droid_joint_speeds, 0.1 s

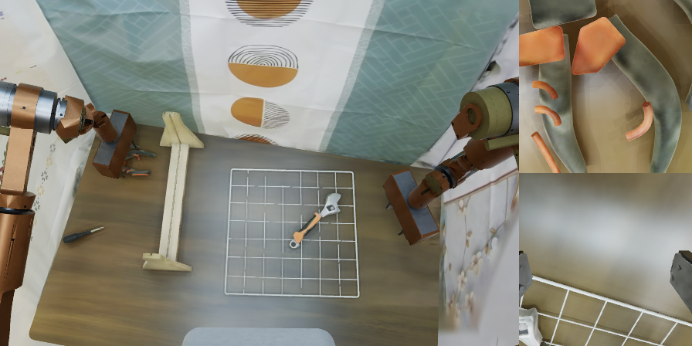R joints 43 85 -84 -105 161 4 103, 385 -343 106, 0 -1 -100, -94 -34 0, 62. L joints -47 83 110 -91 -45 -31 142, 567 376 31, 1 2 -100, 97 -23 0, 84. Camera 97 -3 1206, 35 0 -94, 1 -100 0

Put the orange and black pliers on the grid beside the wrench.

[0.00, 0.00, 0.00, 0.00, 0.00, 0.00, 0.00, 0.27, 0.10, 0.00, -0.03, 0.08, -0.03, 0.02, 0.00, 0.08]
